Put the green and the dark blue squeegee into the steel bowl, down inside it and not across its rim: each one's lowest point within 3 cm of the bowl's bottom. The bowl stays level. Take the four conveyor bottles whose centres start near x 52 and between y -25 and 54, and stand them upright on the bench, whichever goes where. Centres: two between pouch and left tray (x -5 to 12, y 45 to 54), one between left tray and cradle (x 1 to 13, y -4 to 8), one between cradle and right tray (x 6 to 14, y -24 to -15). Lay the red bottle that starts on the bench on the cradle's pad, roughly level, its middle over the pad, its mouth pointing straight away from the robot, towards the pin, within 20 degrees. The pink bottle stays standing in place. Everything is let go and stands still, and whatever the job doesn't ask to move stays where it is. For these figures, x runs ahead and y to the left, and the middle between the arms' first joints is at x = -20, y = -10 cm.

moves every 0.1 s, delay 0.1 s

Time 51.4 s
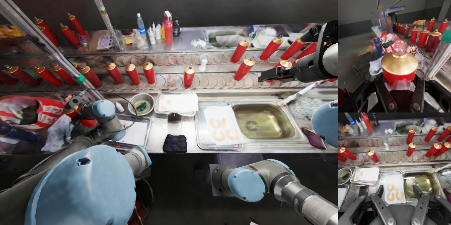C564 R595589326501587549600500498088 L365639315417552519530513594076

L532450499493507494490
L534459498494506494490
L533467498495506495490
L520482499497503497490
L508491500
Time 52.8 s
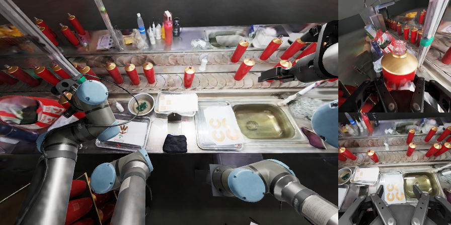C564 R595589326501587549600500498088 L380620315425562521542520589076

L559544529488520484490
L594564531482528477490
L623575519476534472490
L642577494471535470490
L595548488480523480490
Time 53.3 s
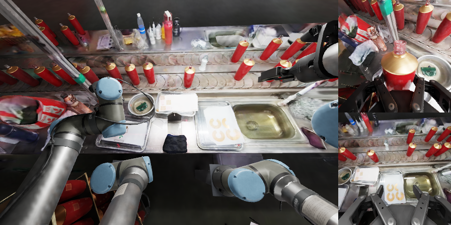C564 R595589326501587549600500498088 L416643324457587525576520561076

L595542468477521482490
L600539447473522481490
L589534451476519484490
L573523444478515487490
L564516439478514489490
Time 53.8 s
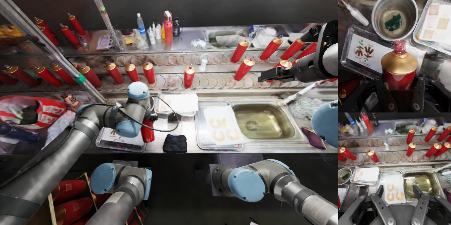C564 R595589326501587549600500498088 L460662307489599498596511525076

L572517424474516488490
L542508449483509493490
L518503476492504497490
L505501494
L500500499
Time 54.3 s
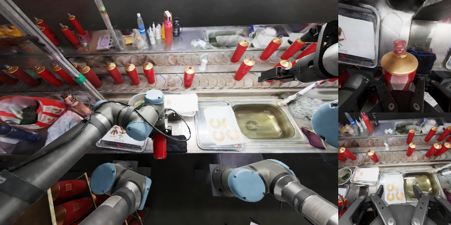C564 R595589326501587549600500498088 L480666286499596473600503508076

hold
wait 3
L515505499498501498490
L546516497493506494490
L575527492489509491490
L571527489490509491490
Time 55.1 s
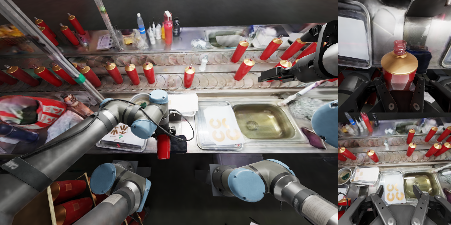C564 R595589326501587549600500498088 L490669285502595468600499504076

L539515492495505495490
L511504498
hold
hold
hold
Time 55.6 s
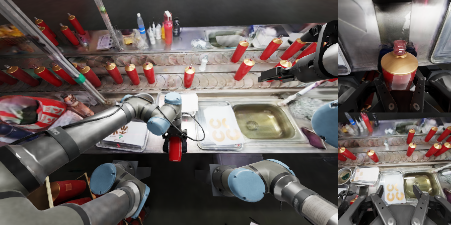C564 R595589326501587549600500498088 L503675283506592462600493498076

hold
L500501500
L500502499
L500503499
L500503499
L499503500
L499503500
L499504499
L500504500
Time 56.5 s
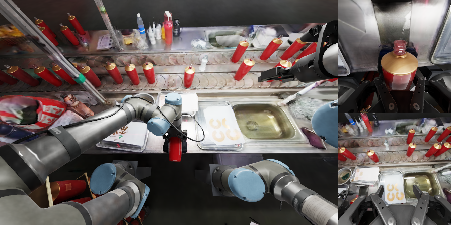C564 R595589326501587549600500498088 L503676283506592462600493497076

L500504500
L500503500
L500503499
L499503499
L499503499
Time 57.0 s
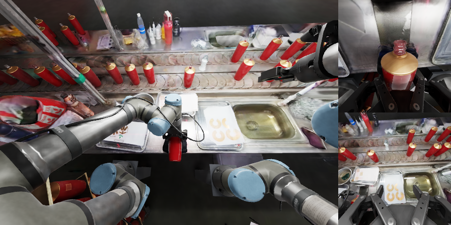C564 R595589326501587549600500498088 L504677283506592462600493498076

L499503499
L500504499
L500504499
L500504499
L500503499
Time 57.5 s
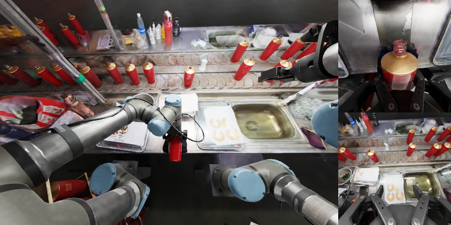C564 R595589326501587549600500498088 L504678283506592462600493498076

L500504499
L500500500
L500500500
L500498500
hold
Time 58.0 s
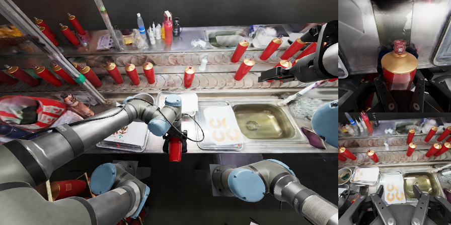C564 R595589326501587549600500498088 L504679283506592462600493498076

L500499500500500500514
L500500500500500500511
L500500500500500500511
L500500500500500500508
hold
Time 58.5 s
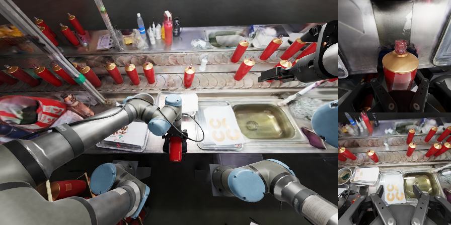C564 R595589326501587549600500498088 L504678283506592462600493498087

hold
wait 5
L499492503
L499485507
L499471514506503498500
L500465519511505497500
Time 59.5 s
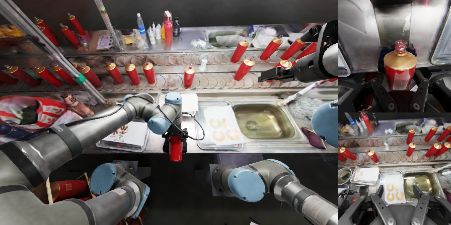C564 R595589326501587549600500498088 L504675285506592462600493497087

L501459524514507496500
L503461525514507497500
L505467525512507497468
L506474523511506497468
L504486515506504498468
